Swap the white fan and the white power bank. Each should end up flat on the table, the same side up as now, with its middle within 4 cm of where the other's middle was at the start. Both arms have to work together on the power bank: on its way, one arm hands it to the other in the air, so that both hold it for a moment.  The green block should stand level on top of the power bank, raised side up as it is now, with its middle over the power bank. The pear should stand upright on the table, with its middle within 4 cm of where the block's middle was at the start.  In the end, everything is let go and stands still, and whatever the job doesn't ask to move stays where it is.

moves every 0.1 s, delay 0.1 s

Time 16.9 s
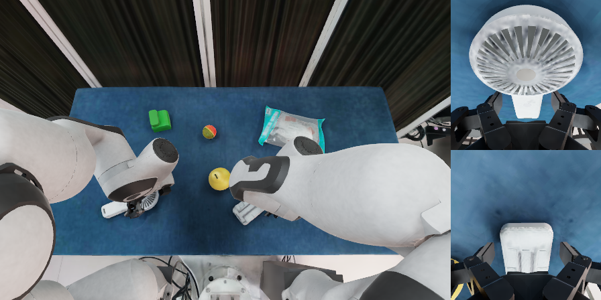C569 R526711284476595481561500421085e553552240 L421708284445581477538500408066e438552250

hold
hold
R500500500500500500460 L501500501500500499460
R500500500500500500460 L501500501500500499460
R500500500500500500460 L501500501500500499460
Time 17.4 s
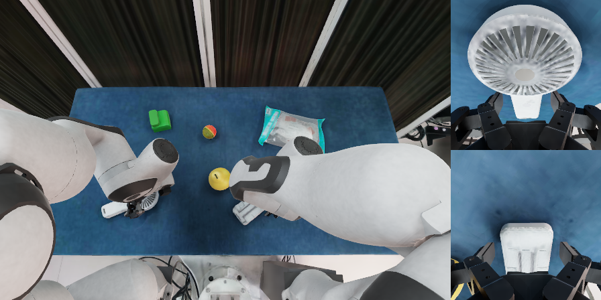C569 R526710284476595481561500421077e553551240 L421708284445581477538500408057e438552250

R500500500500500500460 L501500501500500499460
R500500500500500500460 L501501500500500499462
R500501500500500500460 L501501500500500499462
R500500500500500500460 L501501500500499499462
hold
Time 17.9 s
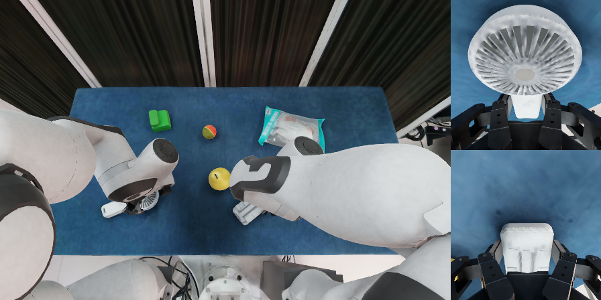C569 R526710284476595481561500421063e553551240 L421708284445581478538500408038e438552249

hold
R499500500
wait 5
R500488501 L500485499
R501476501500501500490 L500469499
R514465507500503500490 L504447500
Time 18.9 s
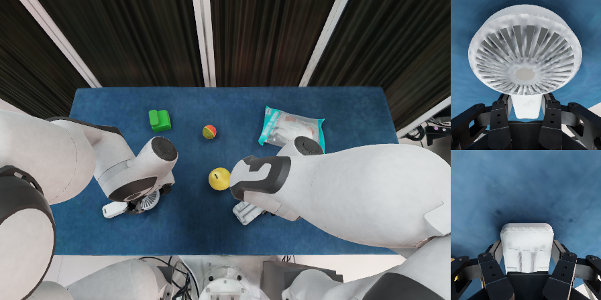C569 R526710284476595481561500421063e554551239 L422707284448582475540498409038e440551246

R528456512500505501490 L506430500502503504490
R538461515501506501490 L512428498503505507490
R543469515501505501490 L517434495504505508490
R542479513500504500490 L522444492503504507490
R540487512499503499490 L529459490501503506490
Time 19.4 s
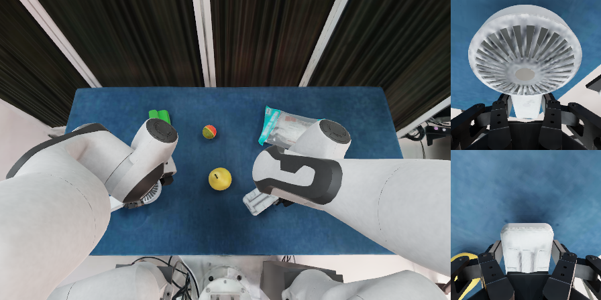C569 R536698290473595483556501417063e564548229 L429688285450583477540499409038e452548220

R539492513499502498490 L534470489499502505490
R539493516499502498490 L539476490498501504490
R529494514 L529483493497500504490
R530494516 L532486495498500504490
R532494517500500498490 L536489494498499504490
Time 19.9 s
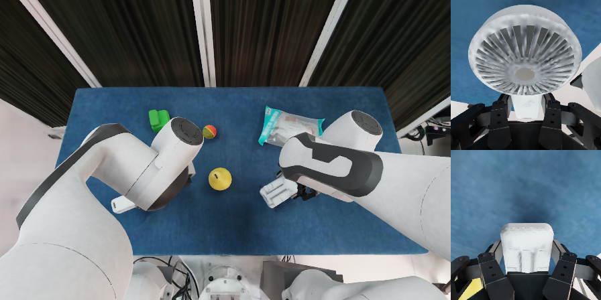C569 R548695294471595484551501414063e568548226 L441679283448583480537500407038e454550206

R538494519 L544491493499498504490
R531496515 L535493493498498505490
R533496515499500498490 L538495493498498505490
R535497516498500498490 L541498493497497504490
R540497518498500497490 L549500492496497504490
